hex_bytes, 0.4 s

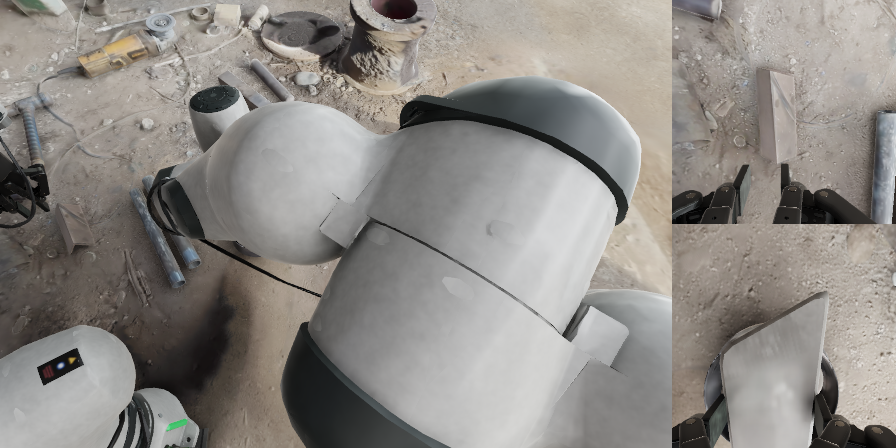R -150 704 396, 1 100 0, 54 -1 84, 72. L -566 624 374, 0 100 0, 85 0 52, 29. Camera 759, 3 87 49, 100 -4 0

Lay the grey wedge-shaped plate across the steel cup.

80080181E800800800A69800800800800800800AC3
